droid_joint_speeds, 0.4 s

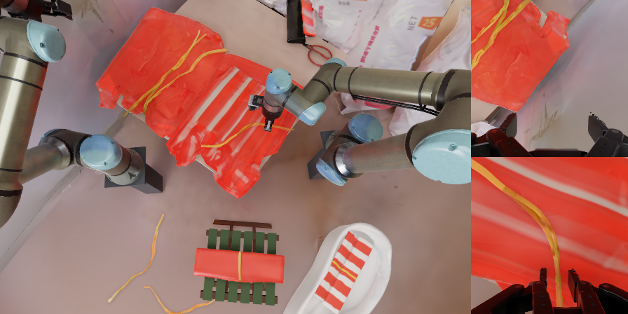R joints 135 -105 143 -128 -90 155, 110 -147 489, 0 0 -100, 95 -33 0, 30. L joints 73 -127 113 -104 -82 -16, 373 511 830, 47 0 -88, -1 100 -1, 87. Camera -316 18 1514, 28 -2 -96, -9 -100 -1

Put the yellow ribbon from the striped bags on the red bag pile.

[0.00, 0.01, 0.00, -0.01, 0.00, -0.01, 0.66, 0.00, 0.00, 0.00, 0.00, 0.00, 0.00, 0.01]
